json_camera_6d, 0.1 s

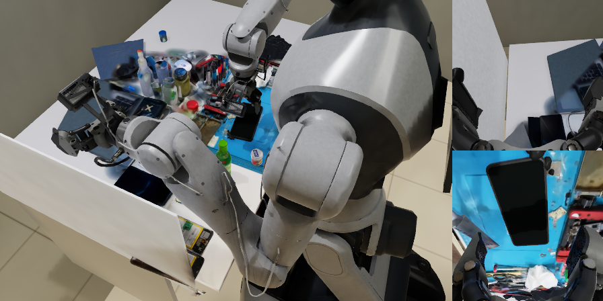R 52 -134 1110, 2 65 76, -91 -31 29, 98. L -308 -64 728, -85 -23 47, 48 -68 55, 121. Camera 868, 0 -62 -78
{"right": {"position": [0.052, -0.134, 1.110], "rotation": [-0.419, 0.694, -0.585, -0.908, -0.307, 0.285], "gripper": 0.098}, "left": {"position": [-0.308, -0.064, 0.728], "rotation": [-0.198, -0.693, -0.693, 0.484, -0.684, 0.546], "gripper": 0.121}}

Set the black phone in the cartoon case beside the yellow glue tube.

{"right": {"position": [0.055, -0.131, 1.115], "rotation": [-0.381, 0.708, -0.595, -0.924, -0.278, 0.262], "gripper": 0.098}, "left": {"position": [-0.308, -0.064, 0.728], "rotation": [-0.200, -0.694, -0.692, 0.484, -0.684, 0.547], "gripper": 0.121}}
